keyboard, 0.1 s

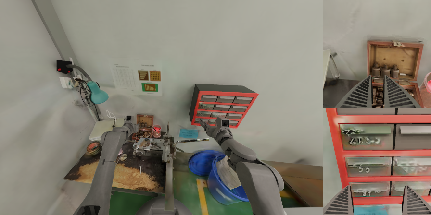R 334 438 493, 12 31 94, 99 0 -13, 99. L -222 572 594, -1 57 82, 100 0 0, 22. Base. Camera 757, 0 54 84, 100 -1 0

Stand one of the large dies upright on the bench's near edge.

R> x1 L> a1 f9 w15 i1 e1
